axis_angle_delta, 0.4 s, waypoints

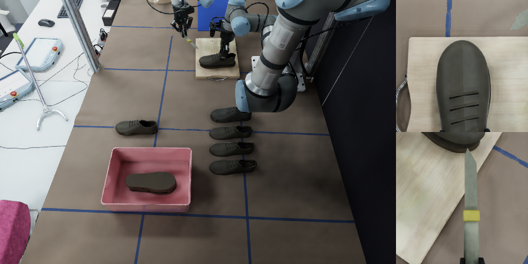R 512 -216 84, -14 22 -97, 84 54 0, 17. L 300 -42 81, 16 1 -99, 4 -100 -1, 46. Camera 382 1123 1031, 2 -57 -82, -100 -3 -1

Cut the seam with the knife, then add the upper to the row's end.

right position: 0.2 -1.9 1.5; rotation: -0.04 0.09 -1.00 0.7; gripper: 0.0
left position: 0.0 -0.1 2.0; rotation: -0.67 -0.74 0.00 0.7; gripper: 0.6
